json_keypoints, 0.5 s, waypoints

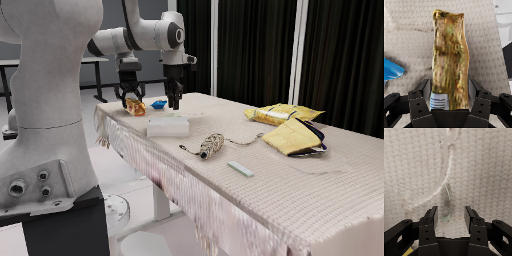R 428 168 54, -1 0 -100, 1 -100 0, 38. L 315 355 29, -1 -42 -91, -100 0 1, 55. Camera 6 -824 287, 43 85 -29, 89 -45 0
{"right": {"points": [428.4, 167.1, 173.6, 427.2, 196.4, 53.8, 428.0, 138.8, 53.5]}, "left": {"points": [316.1, 405.2, 138.0, 277.8, 354.9, 29.3, 352.8, 354.7, 28.8]}}

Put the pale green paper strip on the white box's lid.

{"right": {"points": [429.0, 168.9, 169.5, 428.1, 198.4, 49.7, 428.9, 140.9, 49.3]}, "left": {"points": [313.9, 405.6, 138.0, 274.1, 354.8, 29.3, 353.9, 354.7, 29.4]}}
